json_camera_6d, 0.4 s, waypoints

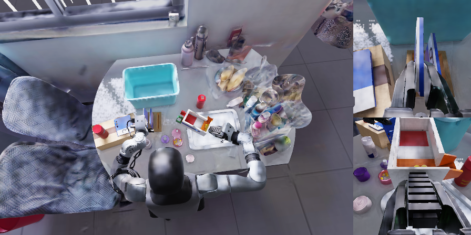R 178 62 945, -84 -25 48, 44 -83 35, 22. L -174 15 1008, -1 -59 80, 100 -2 0, 8. Camera 1068, -1 -37 -93
{"right": {"position": [0.178, 0.062, 0.945], "rotation": [-0.311, -0.505, -0.805, 0.445, -0.826, 0.347], "gripper": 0.022}, "left": {"position": [-0.174, 0.015, 1.008], "rotation": [-0.018, -0.804, -0.594, 1.000, -0.023, 0.001], "gripper": 0.008}}

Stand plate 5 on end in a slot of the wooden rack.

{"right": {"position": [0.178, 0.062, 0.945], "rotation": [-0.311, -0.505, -0.805, 0.444, -0.826, 0.347], "gripper": 0.000}, "left": {"position": [-0.177, 0.008, 1.000], "rotation": [-0.021, -0.784, -0.620, 0.999, -0.038, 0.014], "gripper": 0.000}}
